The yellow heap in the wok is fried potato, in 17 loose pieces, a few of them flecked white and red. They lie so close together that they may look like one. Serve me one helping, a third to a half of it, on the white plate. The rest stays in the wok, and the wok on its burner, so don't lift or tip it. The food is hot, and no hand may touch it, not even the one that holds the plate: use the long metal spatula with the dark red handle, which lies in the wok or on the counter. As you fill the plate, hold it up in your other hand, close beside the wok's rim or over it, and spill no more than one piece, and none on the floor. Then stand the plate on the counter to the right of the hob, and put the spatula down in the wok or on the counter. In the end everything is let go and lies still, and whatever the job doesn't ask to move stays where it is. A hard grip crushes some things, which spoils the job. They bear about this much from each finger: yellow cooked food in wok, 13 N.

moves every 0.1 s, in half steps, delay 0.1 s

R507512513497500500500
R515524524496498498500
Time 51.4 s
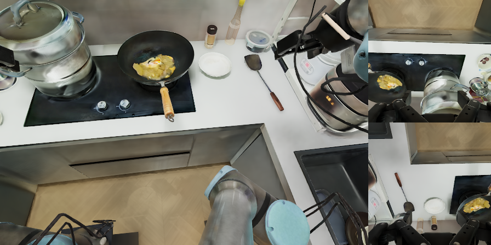C560 R573582348492589545401498487087 L405579324495587550401503486088

R534554557490498497492
R552584586485496496492
R569612616479494495485
R583634638474494494485
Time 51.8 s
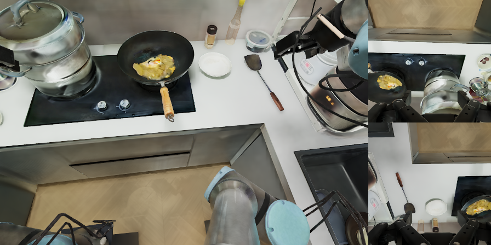C560 R576587354493590542401498487085 L405579324495587550401503486088

R589648650471492494482
R593652660471492494486
R596656663471492494483
R597658664471492494485
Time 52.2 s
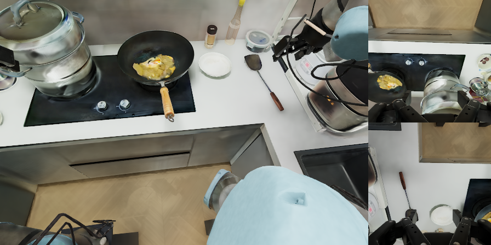C560 R587604371493595531401499484070 L405579324495587550401503486088

R597660664473492493483
R597660664471492491486
R592666661473492493483
R589670657475492493487
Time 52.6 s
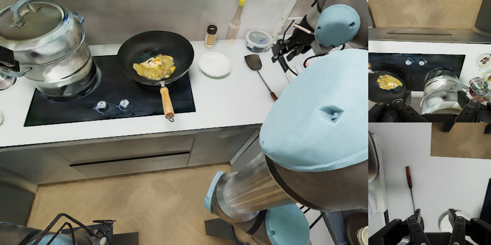C560 R599623390495598520402499481056 L405579324495587550401503486088

R581680649478494494486
R573688642481494494489
R565688631485494496489
R559684623486496498491
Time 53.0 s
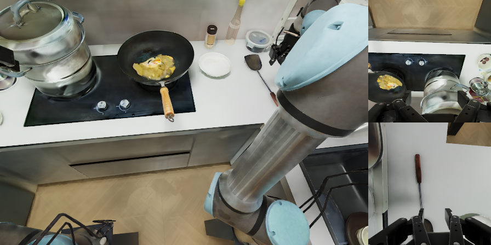C560 R609644409497599510402500478043 L405579324495587550401503486088

R547654599489496498492
R538624579492498499494
R523584552
R513550532
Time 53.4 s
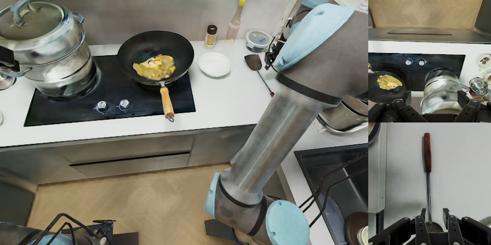C560 R615663421498600505403499477035 L405579324495587550401503486088

R507528517
R504514509
R501506504
R501504502
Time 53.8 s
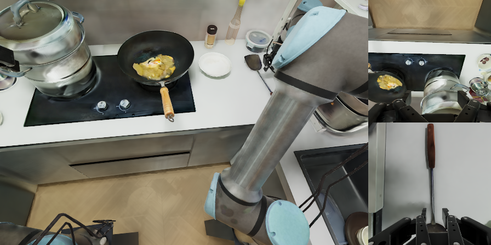C560 R616667424498600504403499476034 L405579324495587550401503486088

hold
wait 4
R500520503
R500542503
R500574503502498499491
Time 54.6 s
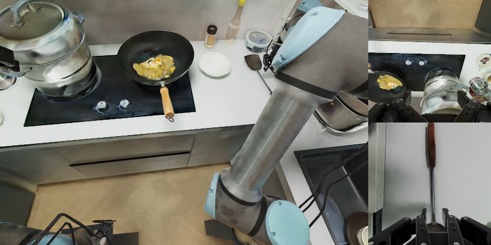C560 R616668424498600504403499476034 L405579324495587550401503486088

R498602504503498500491
R500602503501496502490
R498594504
R498572501
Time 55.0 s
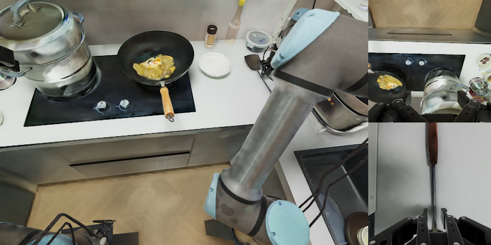C560 R616678425499600505403500476026 L405579324495587550401503486088

R498554501
R499536498500500500475
R499524498500500500476
R499514498500500500476
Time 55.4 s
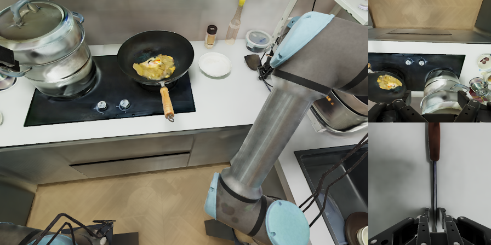C560 R616685425498600505403499475024 L405579324495587550401503486088

R499508498
R498508497500500500486
R498508497498500501489
R498508497498500501489
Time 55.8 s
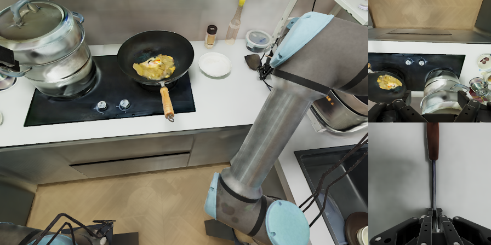C560 R616686426499600505403500475011 L405579324495587550401503486088

R496508495498500501489
R496508495
R496508495
R496508495
R496508495
R497494492
R495480489
R490448483
R485416476 L501500502501502502500
R462380471500506507490 L513502511508512504500
R439360463498512514490 L521506519513522508500
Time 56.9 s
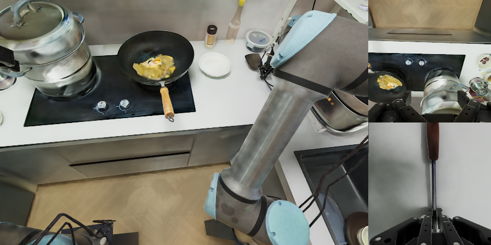C560 R615681424498600505403499475011 L405579324495587550401503486088

R401354458498520524490 L536510533524538512492
R372354452493526532490 L548512542531550515492
R342354449494534539490 L559514551537562520487
R321356444491538546490 L567516558542572524487
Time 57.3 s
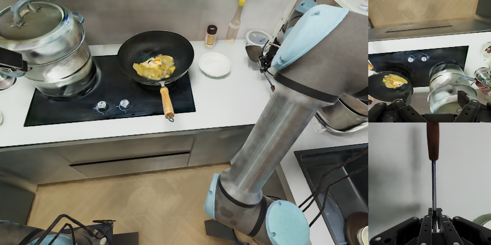C560 R605665420490599504402491482011 L409580327499582557400499499085

R308354444492542550490 L571518560545574524489
R302352441492544553490 L571518560545576524491
R303356443492544553490 L573518560548576525489
R306358443492544553490 L572518562548578525490
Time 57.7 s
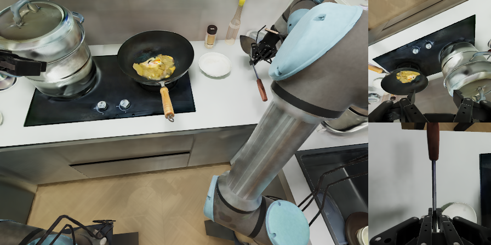C560 R583648413471596504404471499011 L417582335511571570405487528073

R303364440490544554490 L575518562549578526489
R300368435489546557490 L575520562549580526489
R298382429490550561490 L573520560549578526489
R299392424490552564490 L572520559548576525490
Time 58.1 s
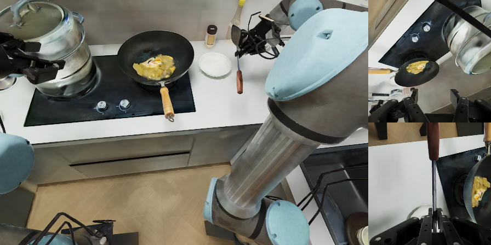C560 R560632407451587508415451518011 L426584342529558576421470553063

R295402419489556567490 L571520557548576525489
R291406417489558570490 L572520559548578525490
R286410413487560574490 L571520557548576525489
R284410410488562575490 L570520556548576525490
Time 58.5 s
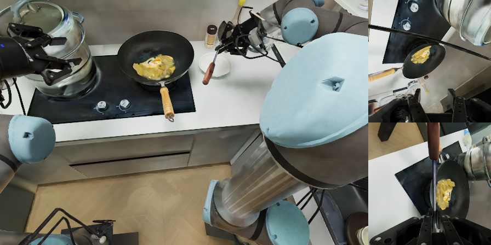C560 R535620398433572518438432538011 L435587350548548574445450567053

R288412409488560575490 L569516558548576525489
R297416410488556573490 L569516558548578525490
R346434427491542556490 L553512546538560519494
R351446440492536550490 L551512542535556517491
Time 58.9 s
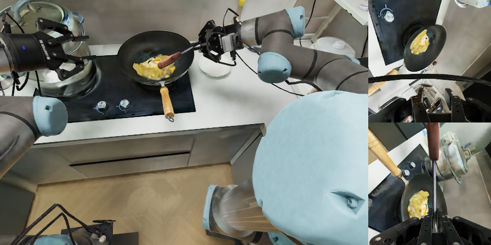C560 R511610389421551535472420553011 L443589357565540564474433569043

R347456453494532546490 L548512539533552515495
R355476477494526536490 L542510534529544513494
R363496498496518528490 L537508530524538512494
R389506511499512518490 L524506522516526508500
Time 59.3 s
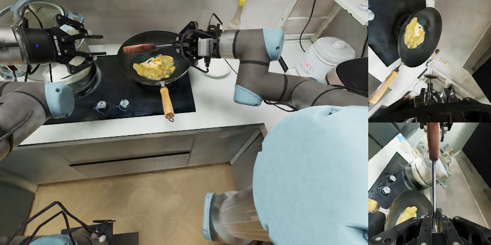C560 R493605384419537545495419558011 L449590362576537554493422563037

R414512518498506511490 L515504514511518505500
R445508516499504506490 L509502509507510503500
R467506512 L504500505503506500500
R482504506
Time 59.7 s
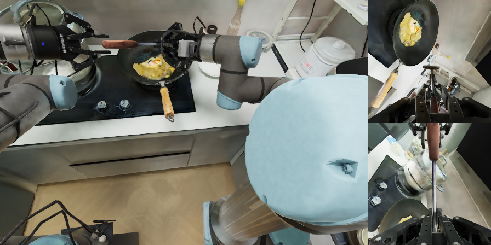C560 R482606385419533548502419559011 L452591364579536549501419559035

R492502503
R496500501
hold
hold
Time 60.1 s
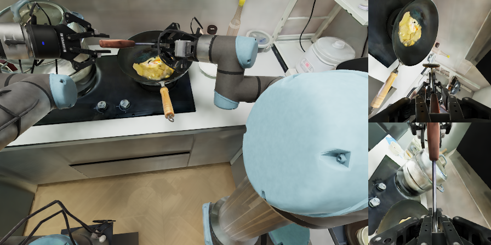C560 R481607386419533548502419559011 L452591364580536548501419558035

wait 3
L519510513
L540518528
L572532549501502502494
L597542566501502504494
L613546571502504503492
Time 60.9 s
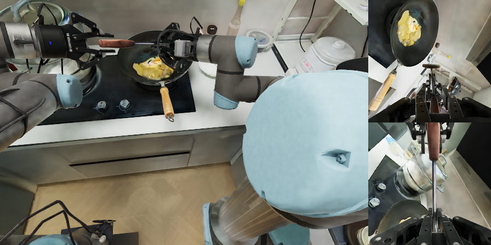C560 R481606386419533548502419559011 L455593367580536548502419558035

L622548570
L612540555
L598534543
L576524529
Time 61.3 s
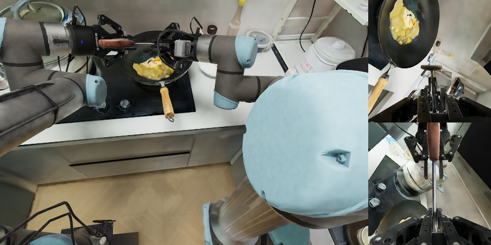C560 R480606386419533548502419559011 L469598375580537547503418558027

L556516519
L537510510500500500474
L525506507500500500474
L515502504500500500474
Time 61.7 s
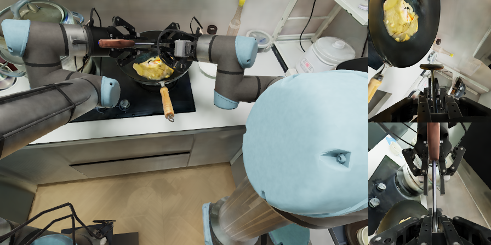C560 R481606386419533548502419559011 L476601378580537547503418558027

L508502501
L506500501500500500488
L504500499500500500492
L504500499500500500492
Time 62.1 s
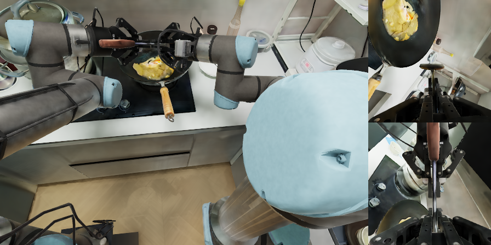C560 R481606386419533548502419559011 L477601378580537548503418558010

L503500500500500500492
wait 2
R499500498501498502520
R500498497501498502520
R502498496501498502520
R502498496500498500520
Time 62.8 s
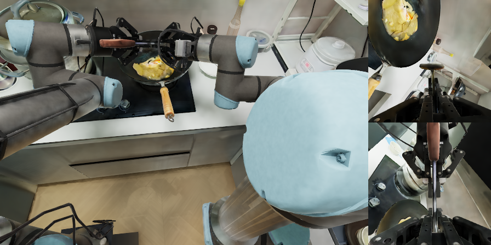C560 R481606386419532548502419559013 L477601378580537548503418558010

R525492484500500500516
R549482472
R568484451504498492500 L497500502505508506492
R581488434509494486500 L493500507509516513492
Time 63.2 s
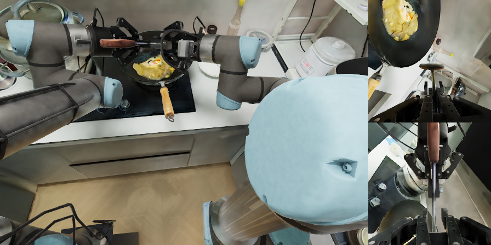C560 R483605384418532548502419559031 L477601378580537548503418558010

R569518418519484472506 L481496519522540531492
R554544407528478457506 L469494532532558548492
R536570397536470444511 L457490543543580563492
R526588390542466435511 L449488549551594574492
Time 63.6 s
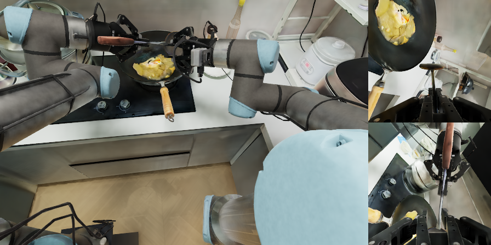C560 R492606375420538546491415553032 L476601381581543540520416550010

R521598386544462428512 L444486553556602578492
R520604384548460426510 L440486553559608581492
R518606381548460423512 L437490556562612586492
R518608381548460423510 L434494555563618590492
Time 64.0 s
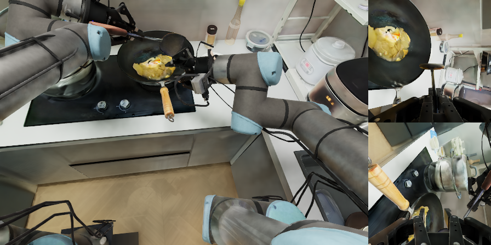C560 R494616362426551543460415533043 L471600387577559523555420522010

R517596394542464432510 L431504555564620592492
R515586408538468440508 L429514556564622595492
R512560435526476457505 L432522557563622593492
R507540458517484473500 L433528558560616590492
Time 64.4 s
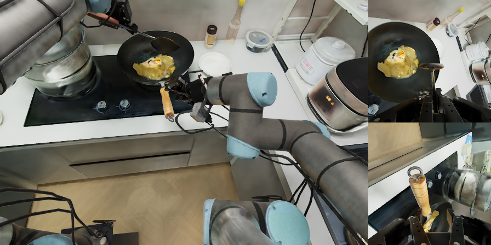C560 R496628349436564543433426510052 L464600394559580510579445474010

R505522476508492484500 L435530560559614588492
R502512489504496492500 L435532564559612588492
R501506494 L445528557551596577492
R500504497 L453522551543582565492
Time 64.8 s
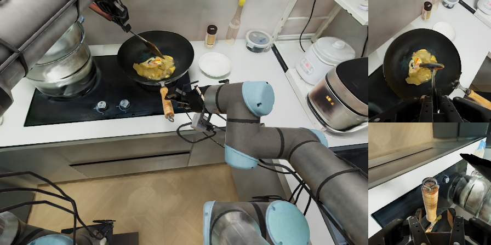C560 R497631345440567544427432502054 L456604401530595511568487428010

L469514535530556545492
L481510521518534529492
L488506511509518516492
L494500505506510508492
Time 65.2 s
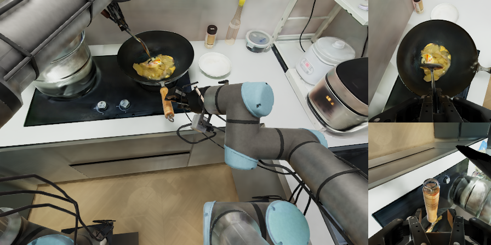C560 R497631345440567544426433502054 L452607406513597519546511412010

L497498502502504503492
hold
hold
hold
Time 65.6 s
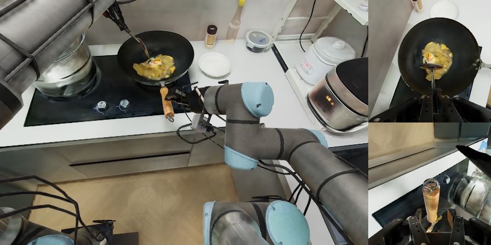C560 R497631345440567544426433502054 L452607406511597520543513411010

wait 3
R493510507 L498502494501498504492
R488520514500498500500 L496504491501498512492
R473538527500496500500 L494506485501496519492
R461554535500494500500 L491506481502494523492
R458556538500494500500 L491508477502492526492
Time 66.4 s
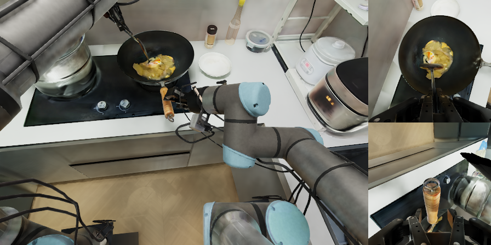C560 R495634347440567543426432502054 L451607405507598521544516411010

R460554537500494500500 L491510477501492529492
R467542529 L490512475501492532492
R475532520 L490514475501492532492
R482520513502498499460 L490518475502492533492
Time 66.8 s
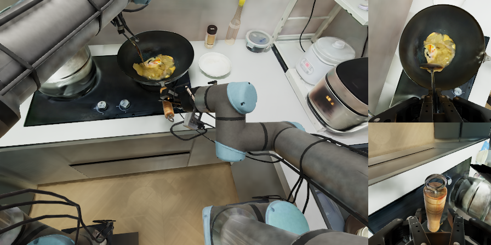C560 R491640351438567542426432500054 L450608403495598521544521413010

R489512508502500499460 L488520477501492532492
R494506505502500499460 L480526480500492527492
R497504502 L474534482498492521492
R498502501500500500460 L473534490499496513492
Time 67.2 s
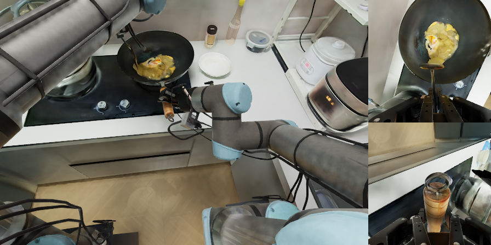C560 R489642352438567542426432500038 L449610400482596521544527414010

R498500501500500500468 L472534496501500504492
R498500501500500500468 L474540509503512490492
R500500500500500500468 L471546521506522481492
L473556537507530468492
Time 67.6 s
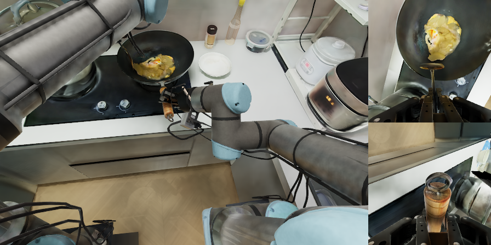C560 R489642352438567542426432500032 L446615399480596521543528414010

L472562550506536461492
L480568561506538451492
L486574569506540446492
L497576571506538444491
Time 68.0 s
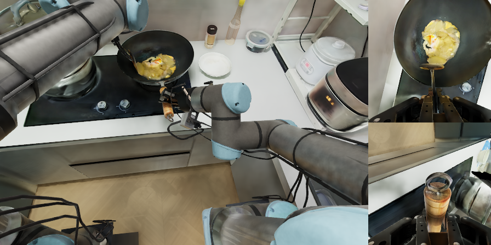C560 R489642352438567542426432500032 L443621404498597525536524410010

L504576571508536443491
L518572566511530443491
L527568562513526443491
L549556541516510451491
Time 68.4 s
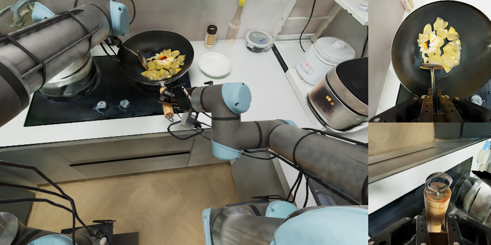C560 R489642352438567542426432500032 L444631413525593526527519406010

L567546521518494457492
L582536495516472464491
L594528476511454467491
L578518475507460475492
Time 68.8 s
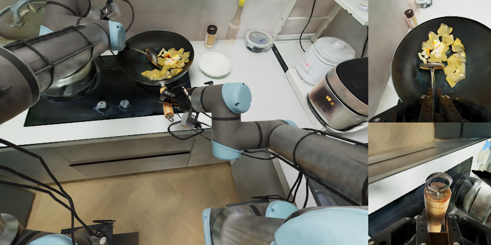C560 R489642352439567542426432500032 L451636416542585533532521407010

L555508480504470482492
L531504488503484490492
L515502494501492494492
L508502497
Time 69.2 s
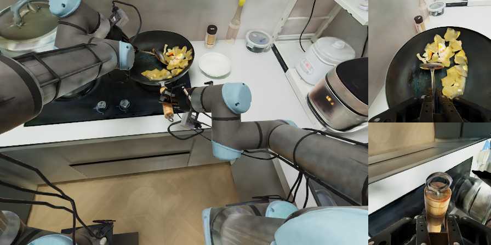C560 R489642352438567542426432500032 L458638414543580541546519413010

L503502498
hold
hold
hold
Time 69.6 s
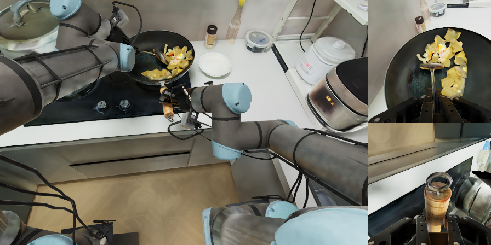C560 R489642352438567542426432500032 L459638413544580541547519414010

hold
L514500495502488499492
L527498490504478495492
L541496488503464490492
L548494485502456486492
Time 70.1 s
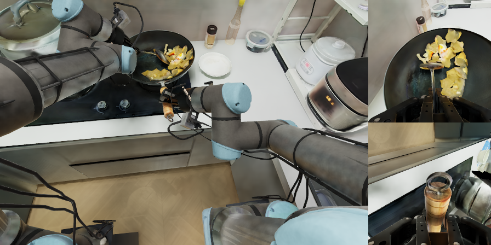C560 R489642352438567542426432500032 L460638413543579543550519416010

L539494489501464487492
L527496493500474490492
L515496497501486494492
L506498498500492497492
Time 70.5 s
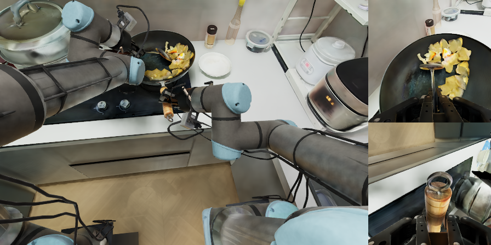C560 R489642352438567542426432500032 L465638411539577550563516424010

hold
hold
hold
hold
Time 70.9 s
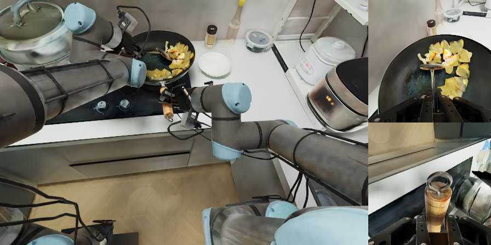C560 R489642352438567542426432500032 L466637411539577551565516426010

hold
hold
hold
hold
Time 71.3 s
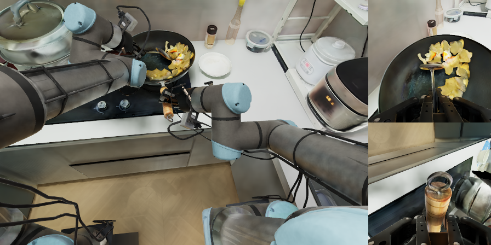C560 R489642352438567542426432500032 L466637411539577551566516426010

hold
L508498501501496494492
L517496500500490490492
R500498500500500500522 L524492500500484483492
R502498499500500500522 L532494499499480481491
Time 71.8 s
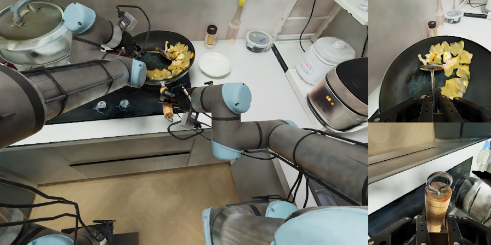C560 R489642352438567542426432500032 L466637411539576552567515427010

R502498499500500500522 L526496498498484484491
R502498499500500500522 L519498499499488488492
R511486492500500500522 L512502499498494494492
R521474485500500500506 L507504500
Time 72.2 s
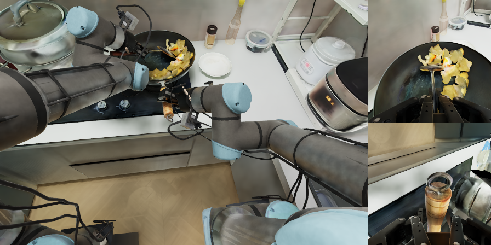C560 R489642352438567542426432500051 L469636411541573555573510432010

R547464486498502501500 L504504499
R569458490497506502500 L503504500
R596480530494514505494 L503504500
R618502568490524507493
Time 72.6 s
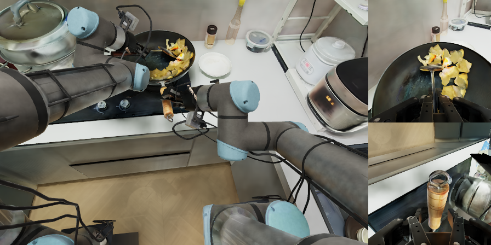C560 R494638351439567542426432501055 L470636411541573555573510433010

R639526607487532509487
R653542636485538511487
R658550650484540512486
R662554655484540512489
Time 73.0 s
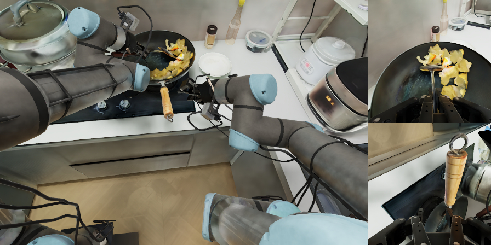C560 R509640362442567546429430513046 L470636411541573554573509432010

R659560654484540512489
R656566651484540512491
R656580651485540513491
R658592653483540515493
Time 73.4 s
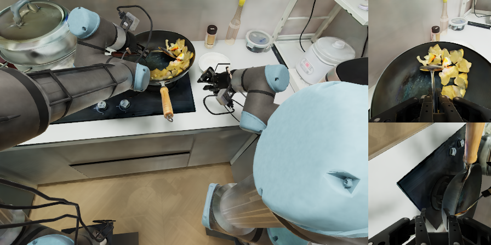C560 R529647381447568550436429529036 L470636411541573554573509432010

R654598651485540513492
R651602647484540512493
R651606647484540512492
R654610651484540512493
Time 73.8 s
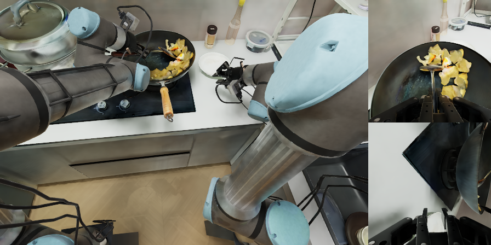C560 R547658399452569554446428543029 L470636411541573554573509432010

R635598632485534511493
R617586613487530509495
R581560577490520507500
R550538548494514505500
